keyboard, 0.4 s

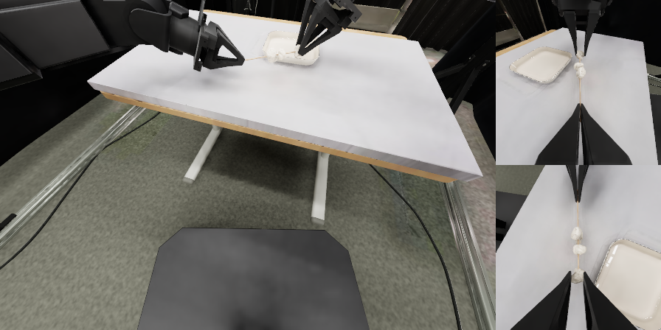R 120 164 396, -47 88 -8, -15 1 99, 17. L -18 181 375, 88 45 14, 16 -1 -99, 1. Base. Camera 226, 1 86 51, 100 -1 0

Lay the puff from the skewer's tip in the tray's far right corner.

R> a2 f1 L> x1
